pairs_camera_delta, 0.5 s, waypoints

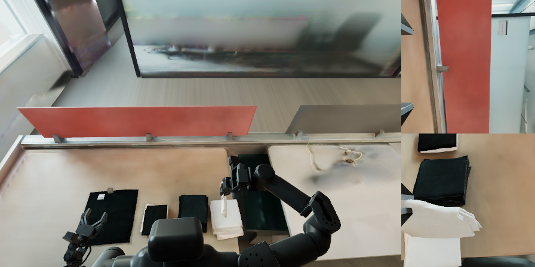R 116 302 1022, -31 59 75, 95 22 22, 9. L -528 401 1031, 22 -76 61, 97 19 -12, 82. Camera 1277, 2 -63 -78

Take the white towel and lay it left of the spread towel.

R: position x=-147 y=-38 z=-10 rotation rx=+0.4 ry=+3.3 rz=+7.1 grip=-9 | L: position x=+47 y=+11 z=-2 rotation rx=+0.1 ry=+0.0 rz=-0.1 grip=-1
